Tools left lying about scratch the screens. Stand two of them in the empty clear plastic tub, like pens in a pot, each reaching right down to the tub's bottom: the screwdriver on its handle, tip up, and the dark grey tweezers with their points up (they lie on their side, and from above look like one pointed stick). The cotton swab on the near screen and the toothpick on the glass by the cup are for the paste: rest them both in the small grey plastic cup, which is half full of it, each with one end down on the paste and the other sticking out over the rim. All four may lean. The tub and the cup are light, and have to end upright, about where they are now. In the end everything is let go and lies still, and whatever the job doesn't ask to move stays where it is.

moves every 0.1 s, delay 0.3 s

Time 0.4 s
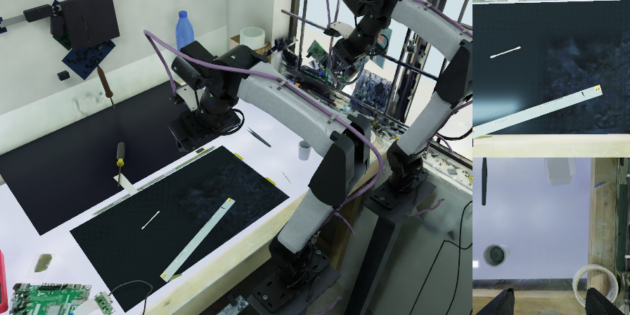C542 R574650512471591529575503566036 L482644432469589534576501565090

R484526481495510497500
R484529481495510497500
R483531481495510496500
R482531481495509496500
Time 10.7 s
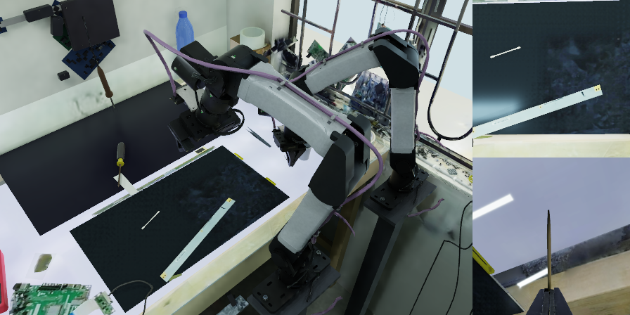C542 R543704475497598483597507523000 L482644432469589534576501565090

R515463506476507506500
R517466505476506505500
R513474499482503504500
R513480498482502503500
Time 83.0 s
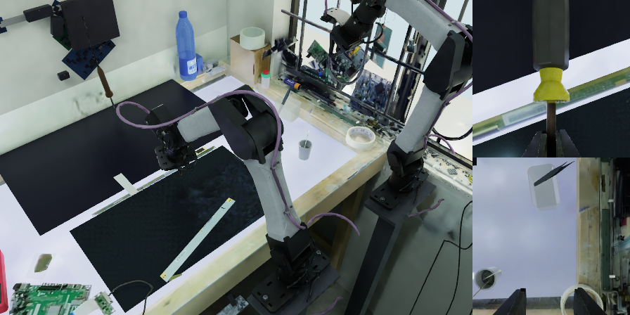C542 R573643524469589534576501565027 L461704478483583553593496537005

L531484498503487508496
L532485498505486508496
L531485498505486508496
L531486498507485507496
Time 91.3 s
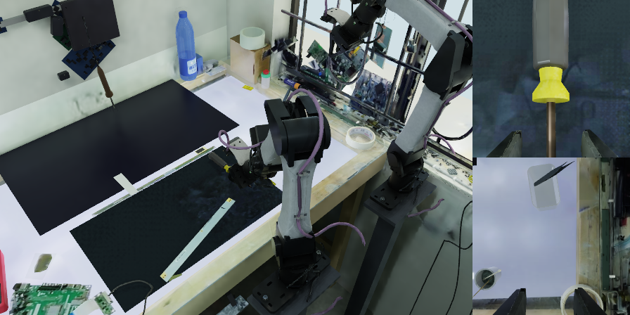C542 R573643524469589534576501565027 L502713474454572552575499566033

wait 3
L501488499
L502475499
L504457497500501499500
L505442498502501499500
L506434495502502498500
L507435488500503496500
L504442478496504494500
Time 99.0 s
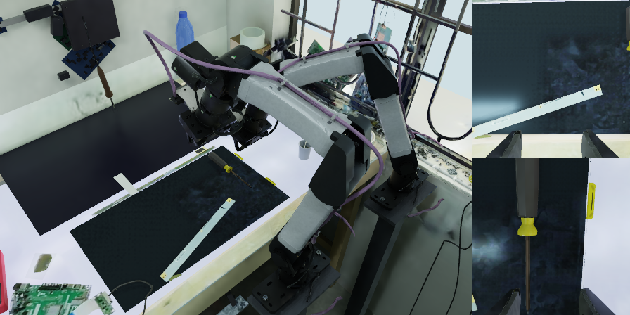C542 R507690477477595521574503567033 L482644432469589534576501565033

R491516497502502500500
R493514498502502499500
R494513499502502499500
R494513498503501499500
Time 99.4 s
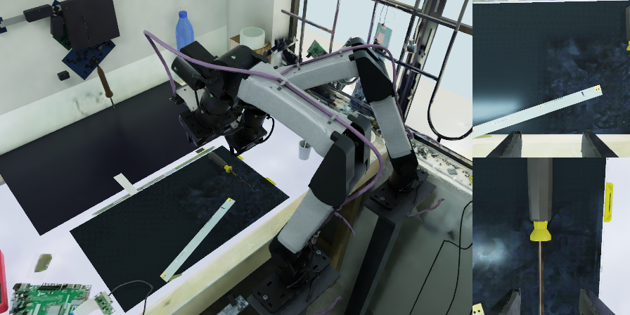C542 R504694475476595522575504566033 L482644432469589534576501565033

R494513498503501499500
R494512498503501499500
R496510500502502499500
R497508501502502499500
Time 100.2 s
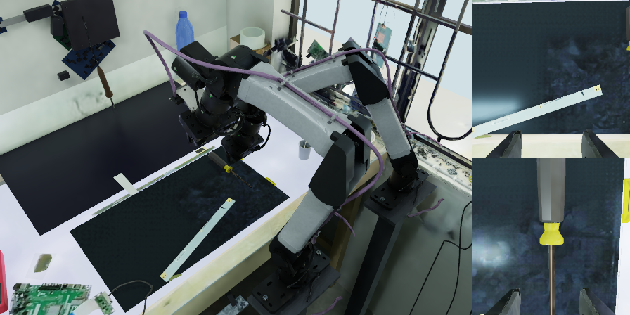C542 R502698473476595522575504566033 L482644432469589534576501565033

R498505502
R498505501
R498505501
R498505501
R498505502
R498505502
R499505501
R499503501
R499503501
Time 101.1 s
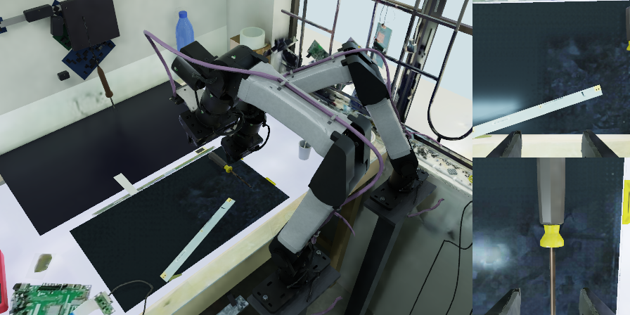C542 R501698473476594523576504565033 L482644432469589534576501565033

R499503501
R500503501
R499503501
R500502501
R500502501
hold
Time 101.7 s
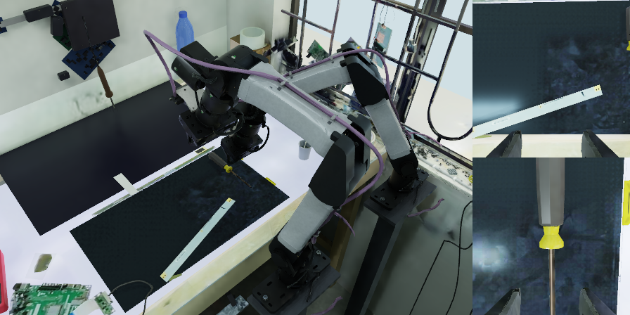C542 R501699473476594523576503565033 L482644432469589534576501565033

hold
hold
hold
hold
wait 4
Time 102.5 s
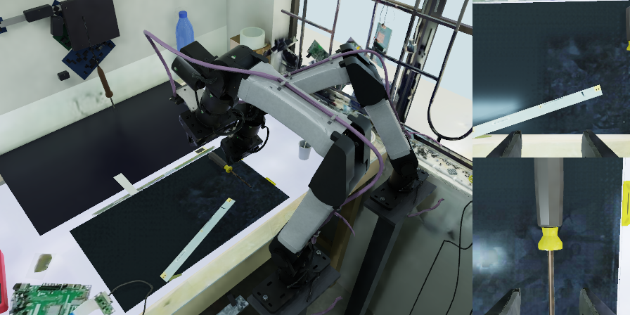C542 R501699474477594524576502565033 L482644432469589534576501565033

R501503500
R503506499
R504508499
R505511499
R507513499500500498500
R506510499
R505511499
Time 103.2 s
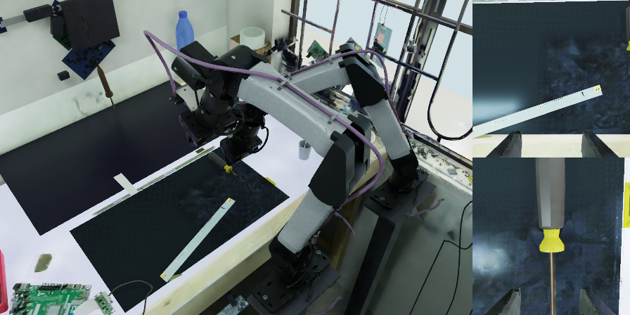C542 R501700474476594525576502565033 L482644432469589534576501565033

R506513499
R507515499
R506513499
R505513499
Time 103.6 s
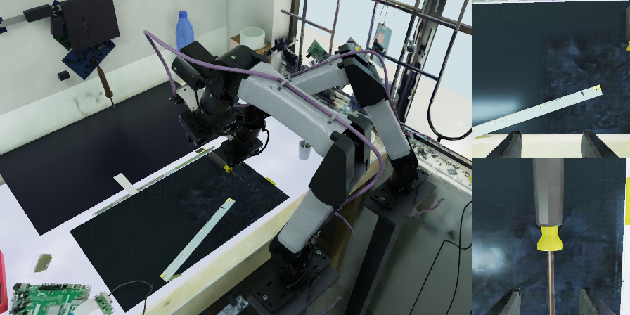C542 R502702473477594525576502565033 L482644432469589534576501565033

R504513499
R505514499
R505515498500500498500
R505515498
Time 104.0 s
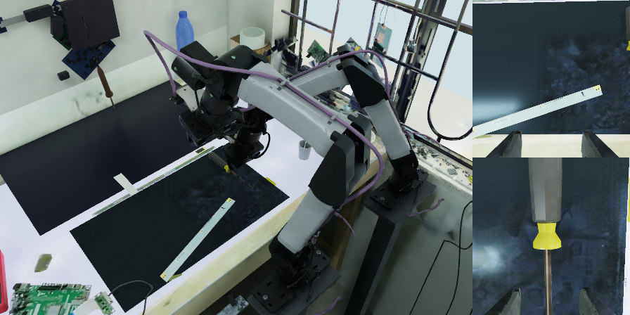C542 R502704473477594525576502565033 L482644432469589534576501565033

R505515498
R506515499
R506515500
R505514500
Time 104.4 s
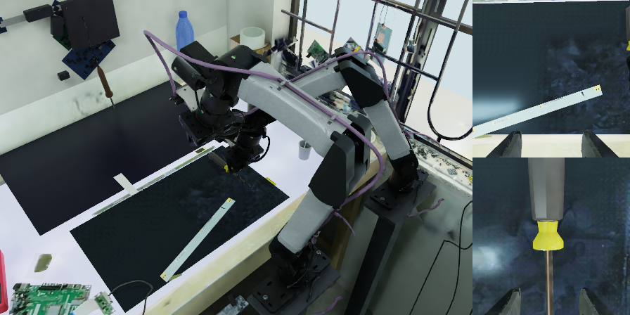C542 R502707472477594525576502565033 L482644432469589534576501565033

R505514500
R504515500
R505514500
R505514500
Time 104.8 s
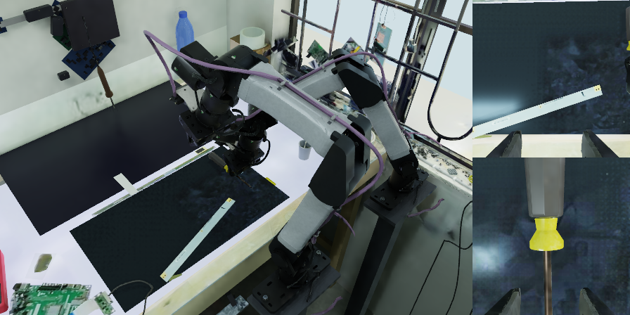C542 R503710472477594525576501565033 L482644432469589534576501565033

R505513500
R505512500
R505512500
R506512500
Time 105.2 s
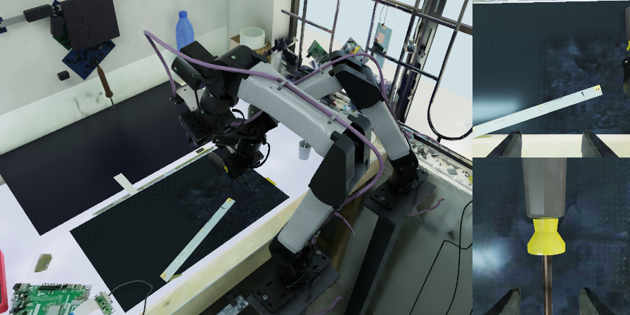C542 R503712472477594525576501565033 L482644432469589534576501565033

R506512500
R507512500
R507512500500500497500
R500500500500500500500
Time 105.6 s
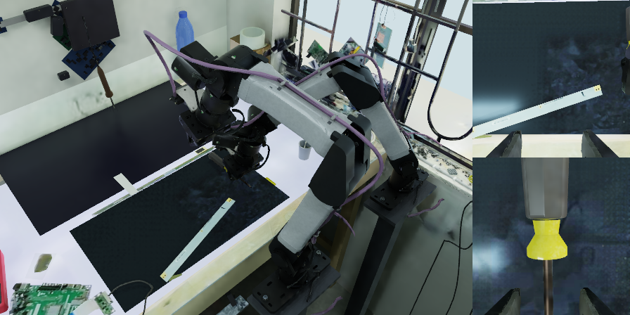C542 R503714472477594525576502565033 L482644432469589534576501565033

hold
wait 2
R500501500500500500466
R500501500500500500466
R501501500500500500487
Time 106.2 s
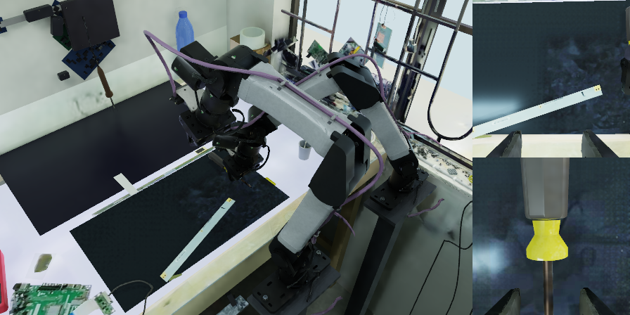C542 R502714472477594525576502565033 L482644432469589534576501565033

hold
hold
hold
R499488504501498498496
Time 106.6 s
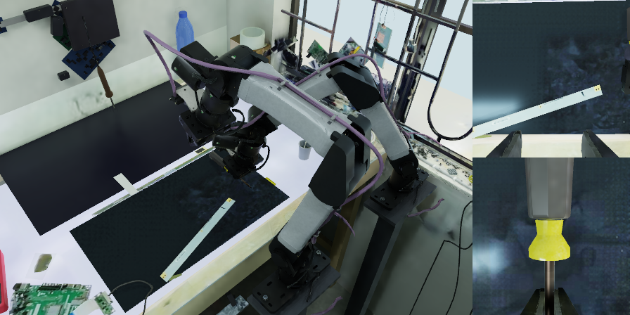C542 R502714472477594525576501565005 L482644432469589534576501565033

R498476507502496496496
R497468517505492492496
R499467526507488488496
R508476533509484482496
R517485539509483477496
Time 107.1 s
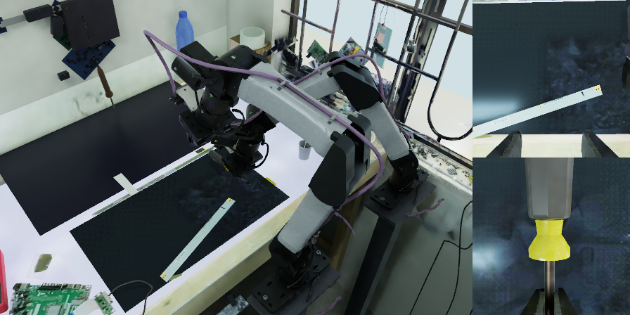C542 R501710472478594525575500566005 L482644432469589534576501565033

R526489540509481474496
R530488539507480474496
R535484537505480475496
R538481535504481477496
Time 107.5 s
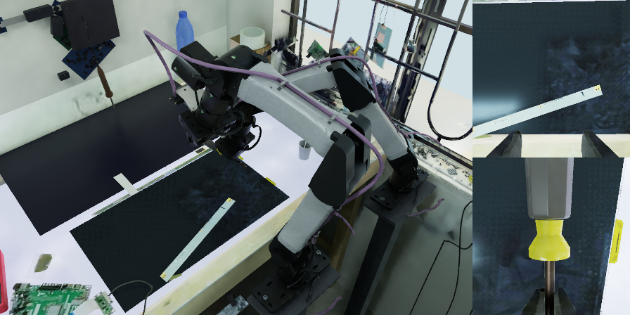C542 R499702481484594530566488574005 L482644432469589534576501565033

R533484528503484481496
R535483525501485482496
R535477524500486484496
R535472525500486485496
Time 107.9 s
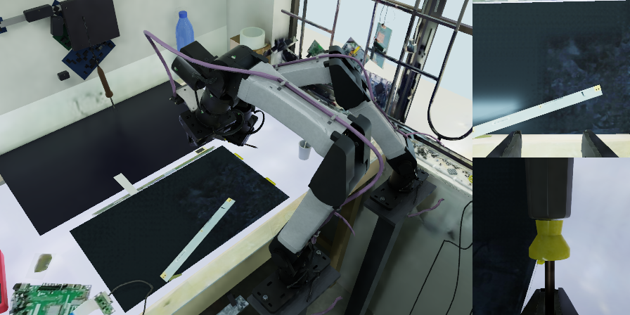C542 R507698492499594533549472583005 L482644432469589534576501565033

R538466527500486486496
R539460527500486487496
R540456526500486488496
R541456526500485488496
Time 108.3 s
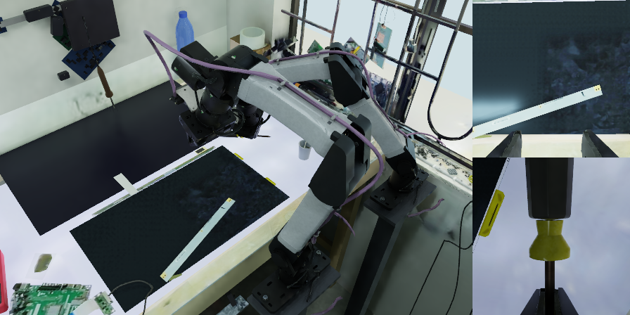C542 R516697500512594533533465588005 L482644432469589534576501565033

R542459525500485486496
R540463523500485486496
R538465523500485485496
R534466521500486486496
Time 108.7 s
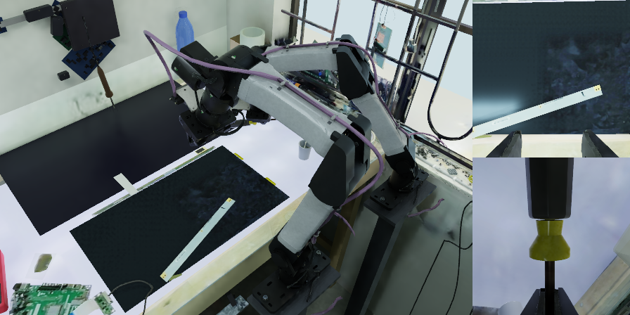C542 R526689508519592534519462591005 L482644432469589534576501565033

R531466519500487487496
R526468515500489490496
R524473513500491491496
R522476511500492492496
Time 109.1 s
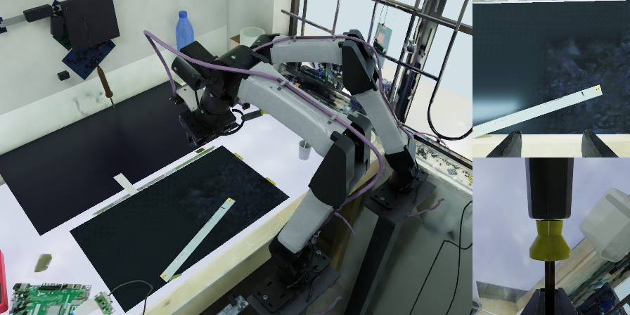C542 R535684516527589537502461592005 L482644432469589534576501565033

R520478510500493493496
R518479509500494494496
R517479508500494495496
R516480508501495496496
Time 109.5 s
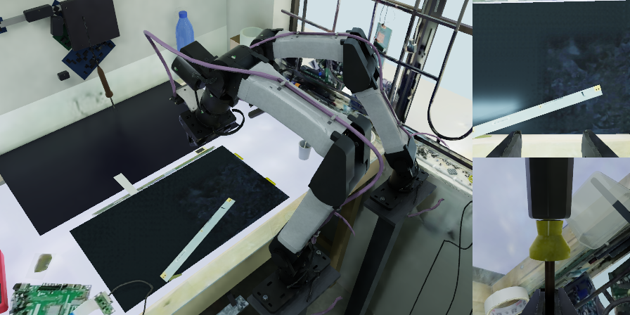C542 R540681520532586539491462592005 L482644432469589534576501565033

R516481507501495496496
R516481507500496496496
R515482504500497497496
R513483502500498498496
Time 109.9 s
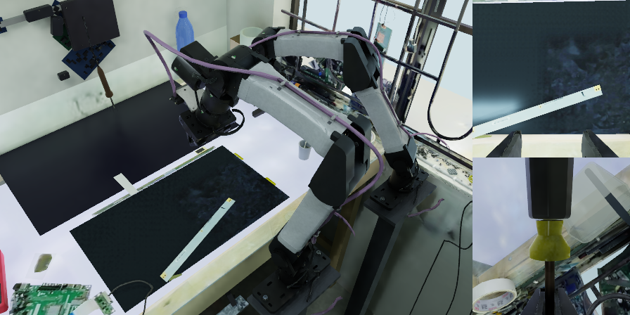C542 R542680523535585540485463592005 L482644432469589534576501565033

R511484500
R511484499
R511484499
R511484499
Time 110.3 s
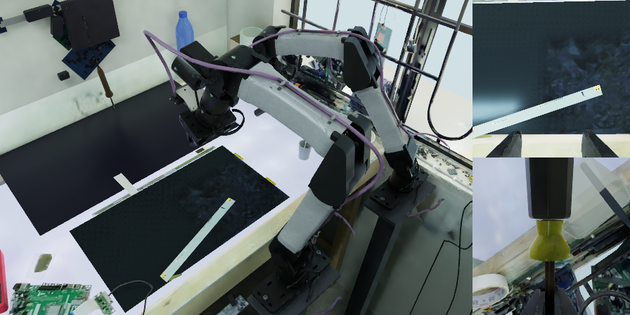C542 R543679524536584541482463591005 L482644432469589534576501565033

R511484499
R511484499
R510486499
R508492500
R504499499
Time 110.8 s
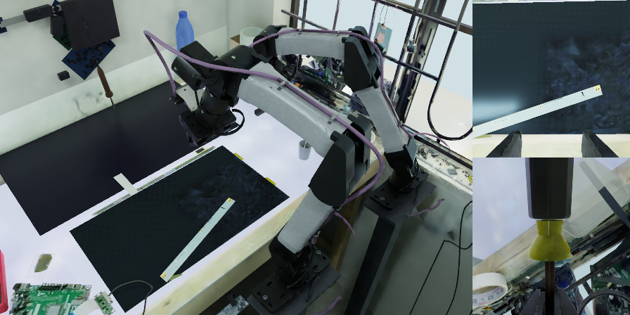C542 R543678524536584541481463591005 L482644432469589534576501565033

R501503499
R500504499
R500504500
R499504500
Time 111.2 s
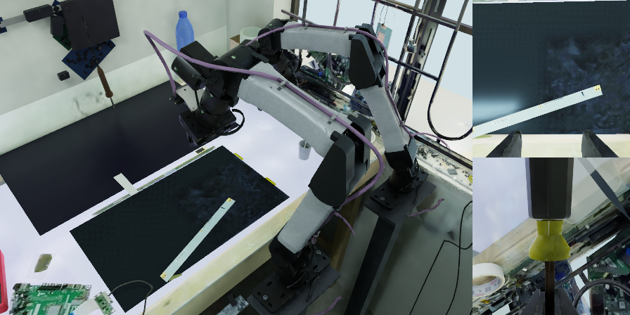C542 R546674524535584542481462591005 L482644432469589534576501565033

R499504500
R499504500
R499504500
R499504500
R499504500
R499504500
R499504500
R499504500
R499504500
R499504500
R502502508501496496496
R505499517502493493496
R505494531503490491496
R503490541505488490496
R498489540505488491496
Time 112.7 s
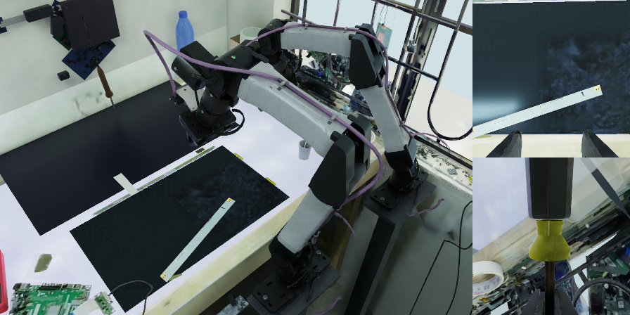C542 R546674525536583543479463590005 L482644432469589534576501565033

R493487541506488492496
R490486541507489493496
R489485543507489493496
R493484546507488490496
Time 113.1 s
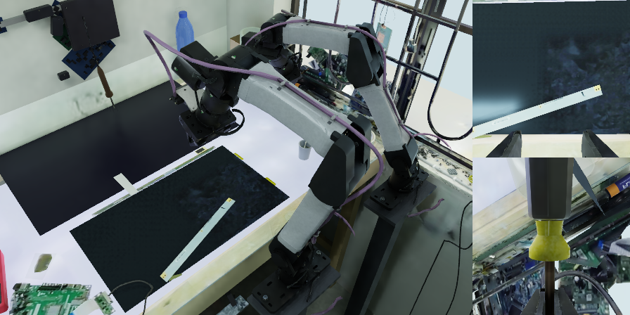C542 R549671535539578549468462587005 L482644432469589534576501565033

R497484547507486486496
R498489536506488488496
R502494525504487485496
R505497519503486483496
